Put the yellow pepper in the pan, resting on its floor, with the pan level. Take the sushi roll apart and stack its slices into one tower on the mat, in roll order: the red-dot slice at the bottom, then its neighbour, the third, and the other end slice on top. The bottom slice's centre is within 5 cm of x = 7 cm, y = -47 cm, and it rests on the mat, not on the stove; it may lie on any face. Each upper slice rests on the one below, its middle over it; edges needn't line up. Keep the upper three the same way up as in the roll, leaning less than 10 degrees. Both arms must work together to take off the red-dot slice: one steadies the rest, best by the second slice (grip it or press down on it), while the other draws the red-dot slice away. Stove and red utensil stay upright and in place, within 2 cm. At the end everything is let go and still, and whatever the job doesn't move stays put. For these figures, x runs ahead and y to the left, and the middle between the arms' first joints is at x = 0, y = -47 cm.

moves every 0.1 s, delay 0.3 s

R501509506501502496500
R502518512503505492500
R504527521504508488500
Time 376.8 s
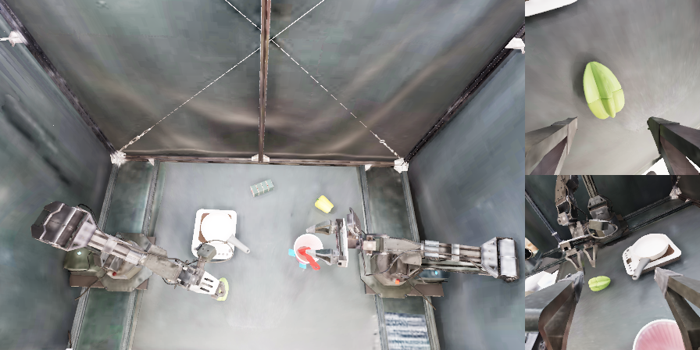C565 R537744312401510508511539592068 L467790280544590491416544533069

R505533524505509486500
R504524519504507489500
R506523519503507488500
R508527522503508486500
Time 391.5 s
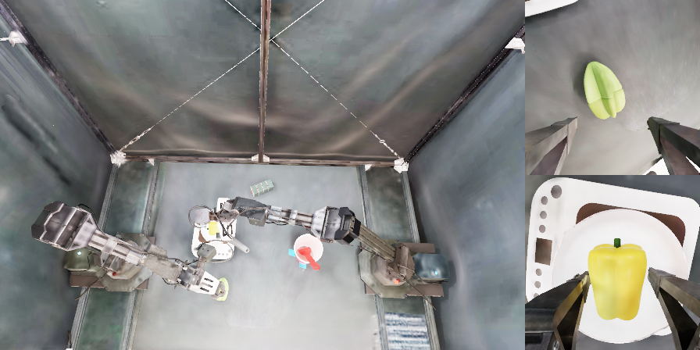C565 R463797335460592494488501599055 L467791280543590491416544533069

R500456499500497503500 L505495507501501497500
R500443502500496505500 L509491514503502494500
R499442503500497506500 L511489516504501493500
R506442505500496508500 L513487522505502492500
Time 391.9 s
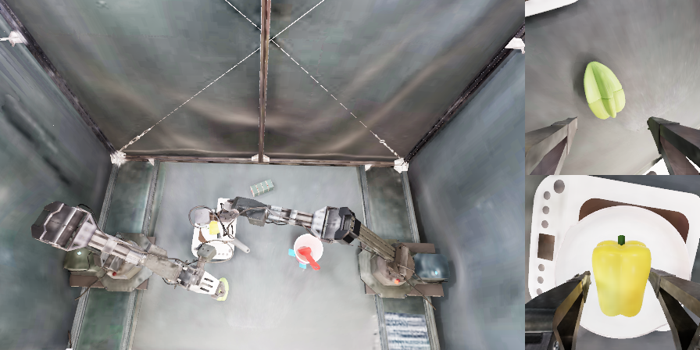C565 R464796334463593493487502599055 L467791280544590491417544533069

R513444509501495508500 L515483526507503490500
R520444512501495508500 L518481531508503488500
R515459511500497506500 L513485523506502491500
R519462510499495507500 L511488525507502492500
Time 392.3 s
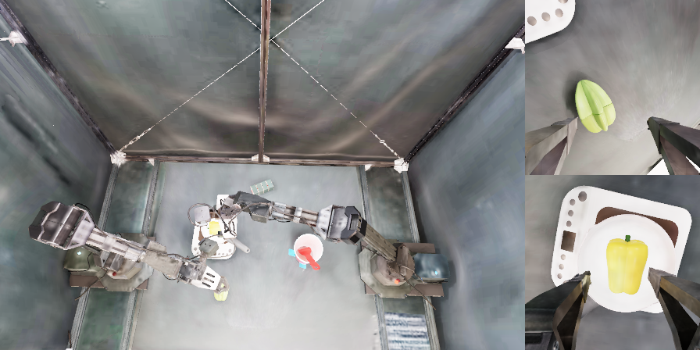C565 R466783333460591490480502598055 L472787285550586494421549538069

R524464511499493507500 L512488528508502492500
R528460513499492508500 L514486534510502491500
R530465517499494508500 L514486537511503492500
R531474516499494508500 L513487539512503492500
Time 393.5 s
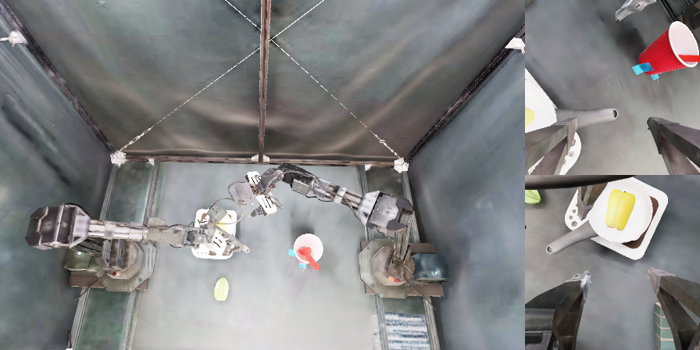C565 R491765344448583478459499591055 L485776320571569515439549562069

R518514529497502503500 L509502536511503499500
R516517529497502503500 L509505536512504501500
R512516524497502502500 L508503531510504500500
R510523526496503501500 L507506533510504501500
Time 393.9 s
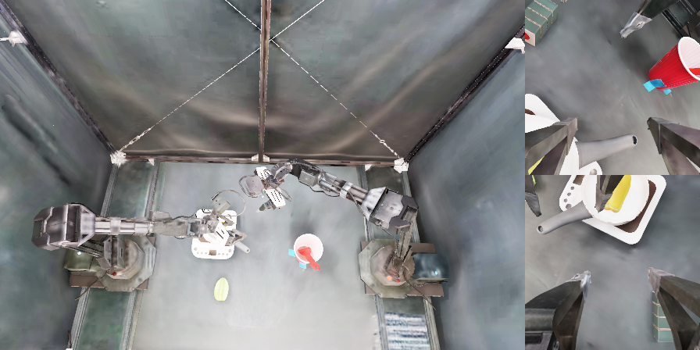C565 R497769350446580475458500591055 L487777330572567520442542570069

R509527528496502501500 L508510535511506502500
R508525526497502501500 L507508532509505502500
R507525528497503501500 L507508531509505502500
R504525530497503503500 L507510531509507503500
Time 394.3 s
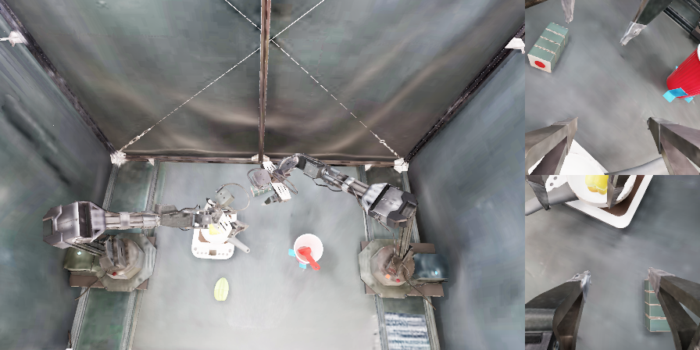C565 R501775358444578474458500591055 L489780341572565524445531578069

R504528534497503503500 L507512535510508503500
R502518527498503503500 L505508527507506502500
R500512524499502503500 L505506527507506502500
R498509522500502503500 L505507527508506502500
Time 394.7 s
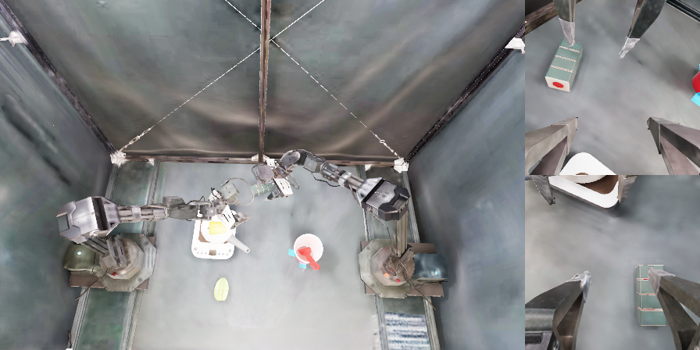C565 R504784366442577473460502591055 L490785351571565527450520584069

R498510520 L505507528508506501500
R499507520500502502500 L503505526507504501500
R498503515 L503501517504502500500
R499500510 L503498513503502499500
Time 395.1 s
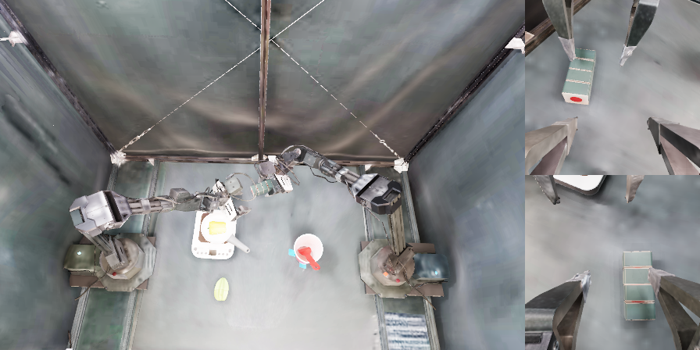C565 R505790373441576473461502592055 L491790361571565528456510589069

R498497507 L503497513503502499500
R499497507 L502497515503502499500
R499497506 L502497513503501499500
R498497506 L503496512503501498500
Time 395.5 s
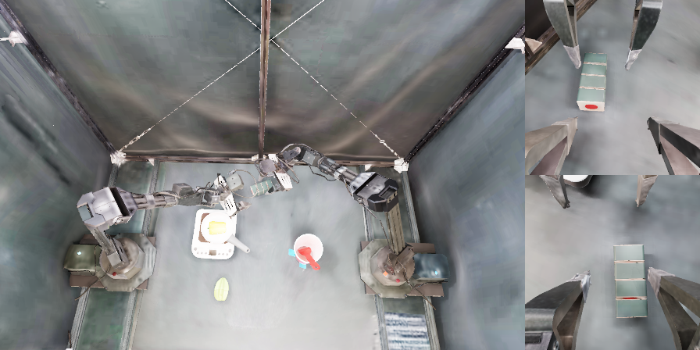C565 R505793375440576474462502592055 L492792366571565528459505591069

R500498505 L502496511503501499500
R500498503 L502497511
L502496511502500498500
L502495508
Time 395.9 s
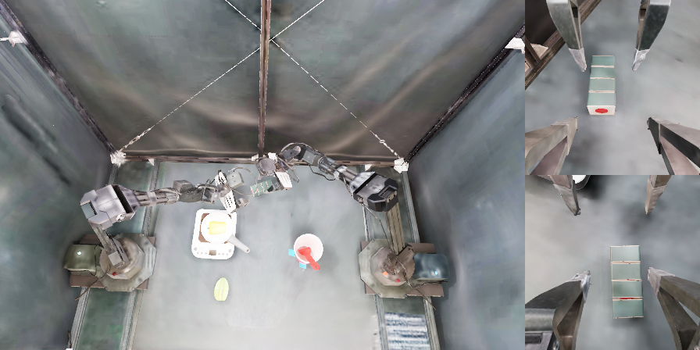C565 R504792377439575474462501593055 L491792370571564529462501592069

L502495505
L502495503
L502495503
L502495503
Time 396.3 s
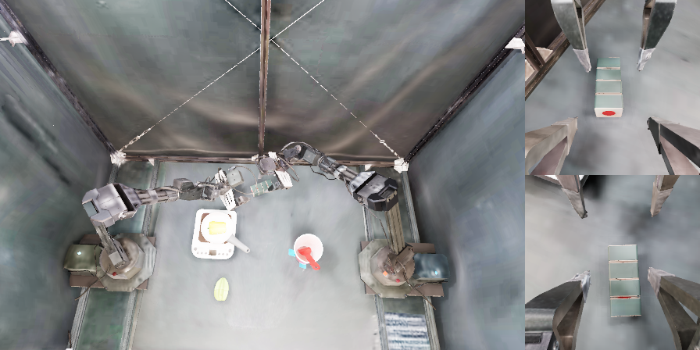C565 R504792377439575474463501593055 L491793372572564529463500593069

L502496503
L501497502
L501498500
hold
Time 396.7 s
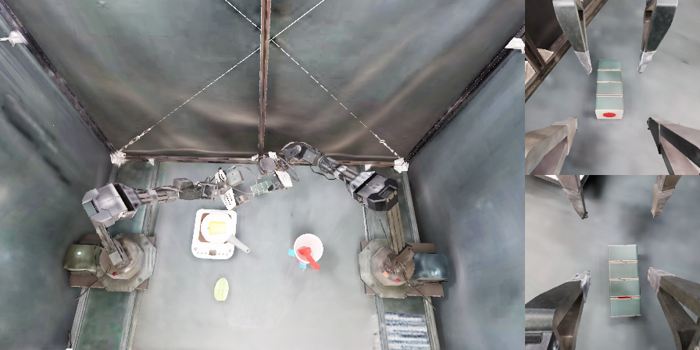C565 R504792377439575474463501593055 L492792372572563529462500593069

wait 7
R501502502502500496500 L507503505502500496489
R501504504504499491500 L515508508503499493489
R501509504506499486500 L517521510502498492494
R500512502506498485500 L515528509499497494500
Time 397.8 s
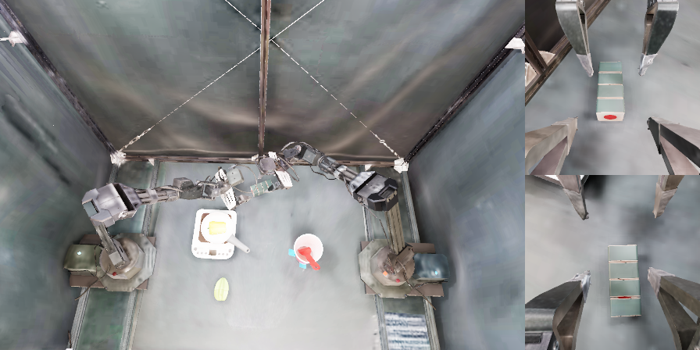C565 R504792377439575474463501593055 L492791373573562530463499593067

R498510499505498489500 L510523505499498496500
R497513497504498493500 L507520503
R496516498503499495500 L505519502
R495518497502499496500 L505518500
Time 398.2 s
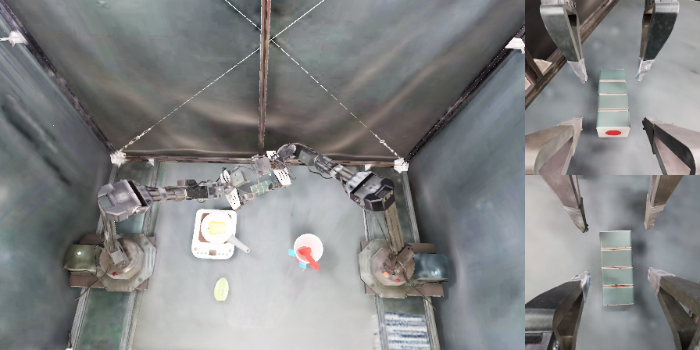C565 R506795380451584479463502593055 L497797376577555532462499593059

R495513497 L504514499
R494510496 L503510498
R495508497 L501506498
R495508497 L501503498
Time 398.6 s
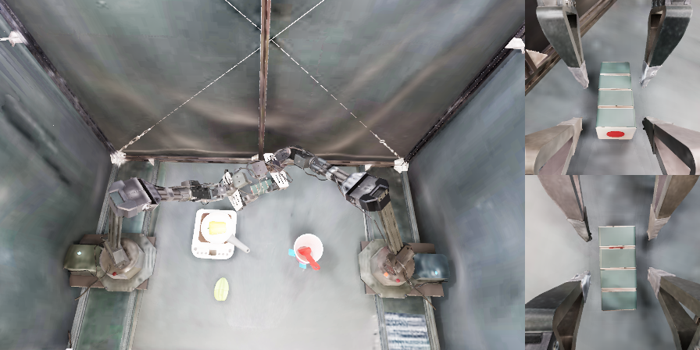C565 R505800380456588480462502593055 L499803377577554532461500592059

R494508496 L501503497
R494508495 L501503497
R494508496 L501503497
R495506495 L501502497
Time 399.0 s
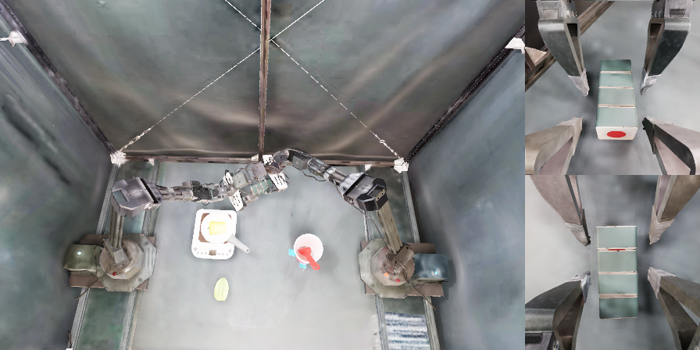C565 R505803380457588481463502593055 L499804377577554533461500592059

R495502496 L501501498
R496500496 L500502498
R497500496
R497499496
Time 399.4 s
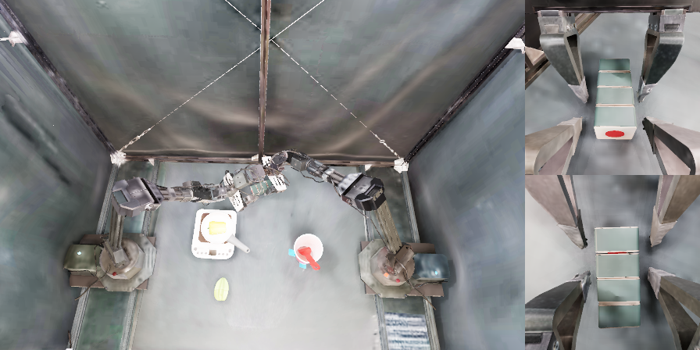C565 R504805380457588481463502593055 L500804377578554532462500592059

R497499496
R497499497
R498500498
hold
hold
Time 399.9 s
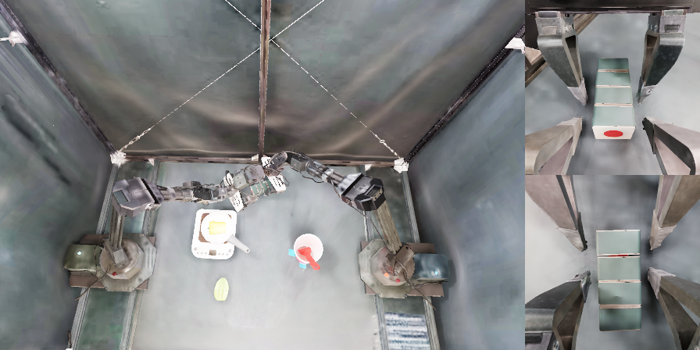C565 R503806379457588480462502593055 L500805377578554532462500592059

hold
hold
R501501500500500500467 L499501500500500500463
R501500501500500500467 L500501500500500500463
R500499501500500500479 L500501500499500500476
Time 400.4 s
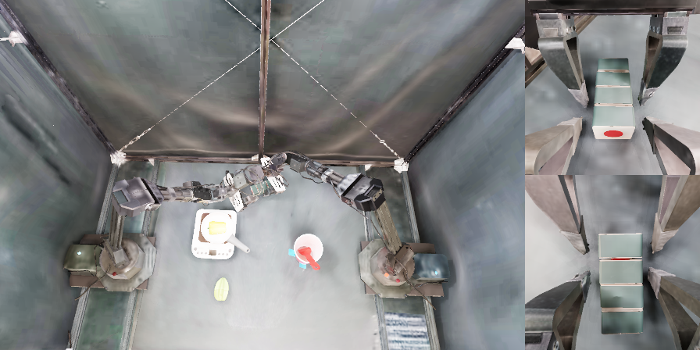C565 R503806378457588480462502592055 L500805377578554532462500592059

R501500500500500500487 L499501499499500501487
R501500500500500500487 L500500500500500500487
R500500501500500500487 L500501501500499500487
L491499497500501500490
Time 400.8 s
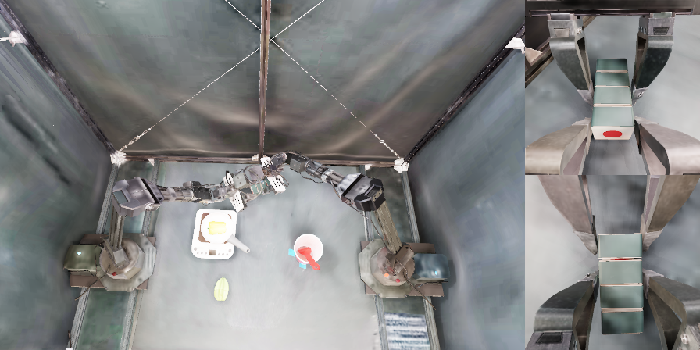C565 R503806379457588480462502592036 L500804377578554532462500592036

L483498493500504501490
L479484489500506501490
R502500503 L479471487500508500490
R502500503 L484469489501507500490
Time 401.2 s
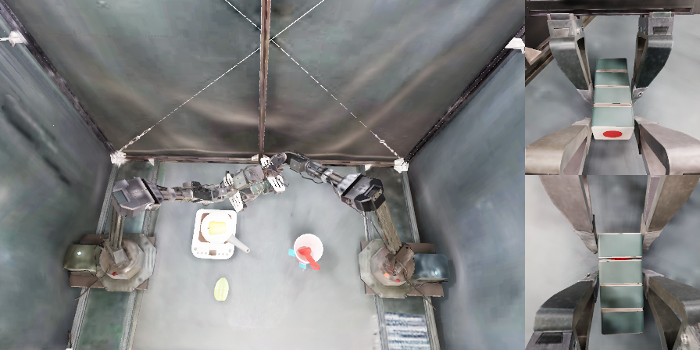C565 R503806378457588480461502592036 L499805376578554531463500593036

R502488501500503500490 L491470485502512499490
R502477500500505500490 L497472479502517500490
R512467496501511500490 L501475475502521500490
R522461492501515501490 L504477476503522499490
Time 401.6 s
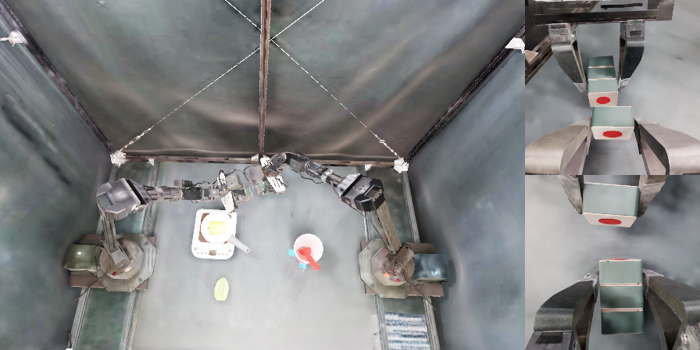C565 R503806378457588480462502592036 L493798371580555523471502596036

R521470493501513501490 L504482485503516499490
R526478491501513501490 L507482486503515498490
R533484488501515500490 L508483485502515498490
R531486488501513500490 L508483486502514498490
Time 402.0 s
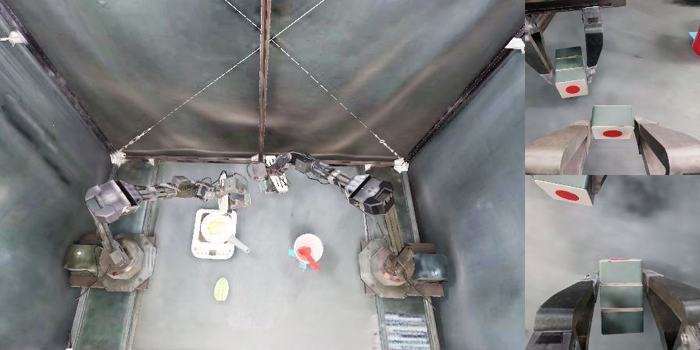C565 R507798377455588486474502596036 L493792362583556504494502600036

R533489486500513501490 L510484485502515498490
R537493485500514500490 L511487482501516498490
R532495486500512500490 L510489484501514498490
R533498486500512500490 L511494482501515499490
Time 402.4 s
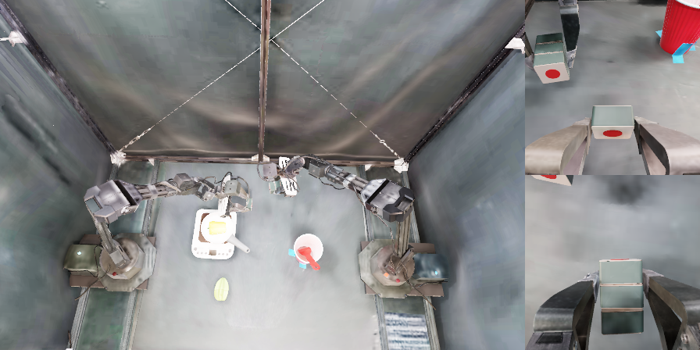C565 R518792373454588494491501600036 L495789355582555488514502599036

R537503484500514500490 L512496481500515499490
R538504484500514500490 L512496481500515499490
R538507485500516500490 L513498478500517499490
R539512484499517500490 L515499475500519499490
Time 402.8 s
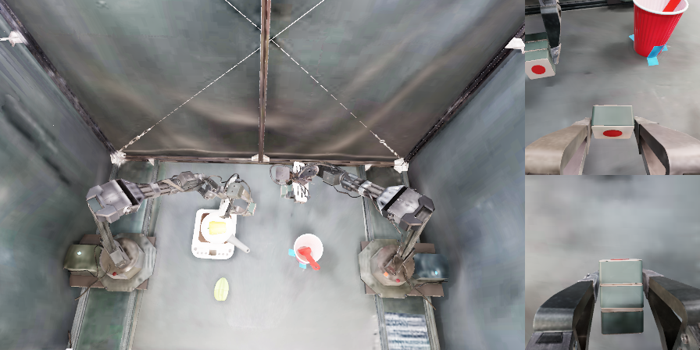C565 R528791369453589501504501600036 L498787349580555475530501596036

R529511488500512500490 L512499482500514499490
R526518489500514500490 L513500480500515499490
R527526488499517500490 L514501479500518499490
R521521490499513499490 L511500484500514499490
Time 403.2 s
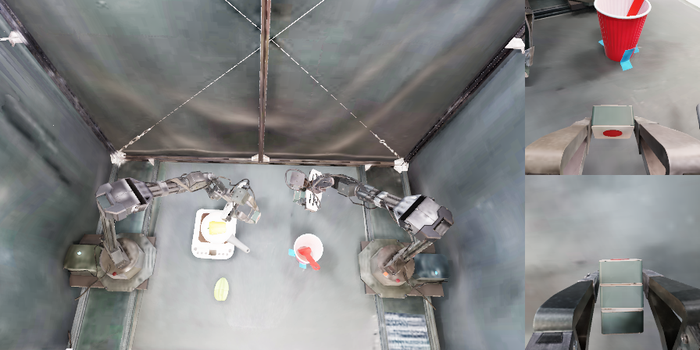C565 R540793365454588510522501598036 L501787341573554459549501587036

R512520492499507499490 L512501483500515499490
R505521493 L512504481500518499490
R504521493 L513507478500521499490
R504520492 L514508477500523499490
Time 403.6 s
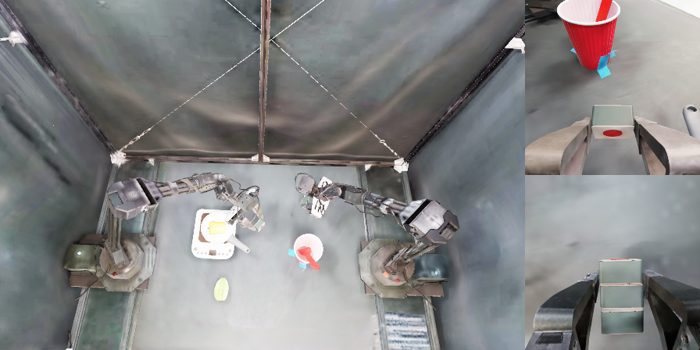C565 R547799363456588518538500593036 L505788334564554446564501577036

R504515491 L512510480500523499490
R503512491 L510511482500523499490
R503510492 L507514486500521499490
R503509492 L505515490500517498490
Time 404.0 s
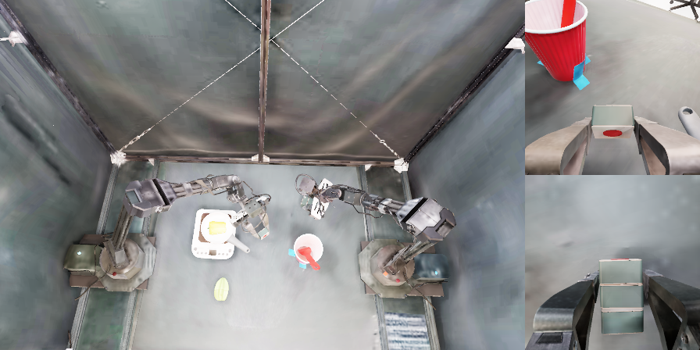C565 R547802364455587519540500592036 L508792327548554431581502558036

R504510491498499497490 L504513493500514498490
R504510492498499497490 L504509497500508498490
R503508493 L503506498500504498490
R502504497 L504505500
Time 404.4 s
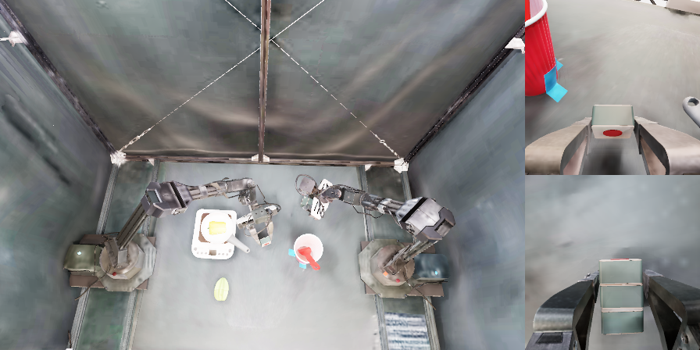C565 R547803363456588519540500592036 L509798322530554421593503537036

R501502499 L504504500
R501501499 L504504500
L505503500
L505502500
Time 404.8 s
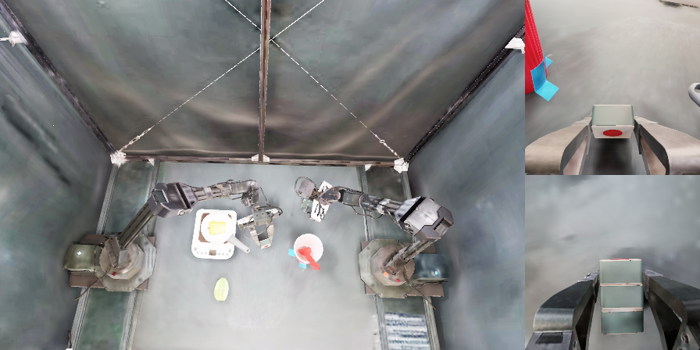C565 R548805362457589518539501592036 L509803321526554420595503532036

L505500500
L504499500
L504499499
L505498500
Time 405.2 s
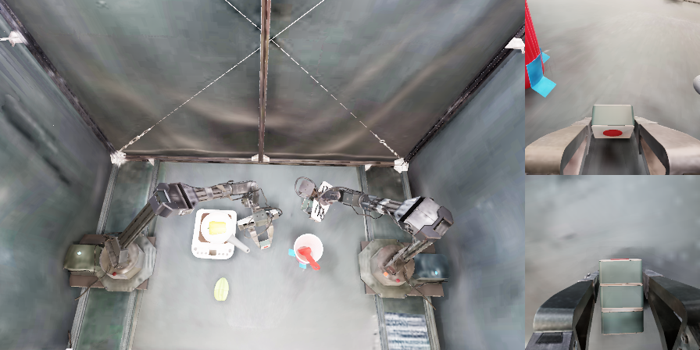C565 R548805362457589518539501592036 L509805321525553419595503532036

L504498500
L505498501
L504498501
L503499499
L502499500
hold
L501499499
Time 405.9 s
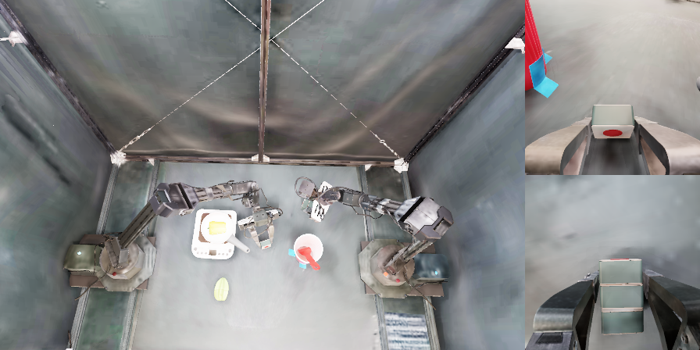C565 R548805361457589517539501592036 L510805321526553420595502532036

hold
hold
L500498499
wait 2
R500500500500500501523 L500499499500500500523
R500500500500500501523 L500499499500500500523
R501500500500500500517 L500499500500500500517
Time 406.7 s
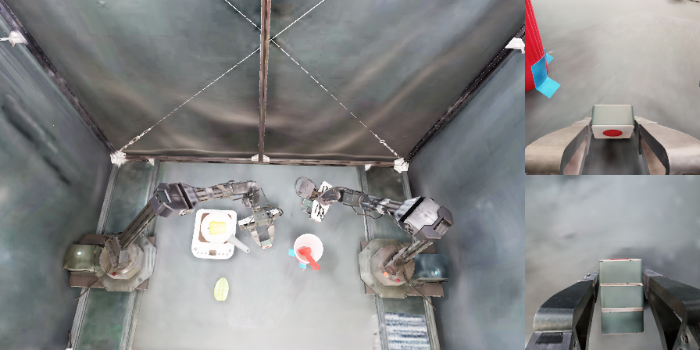C565 R548805361457589517539501592036 L510805321527553420595501532036

hold
L499499502
L499499502
L499500502
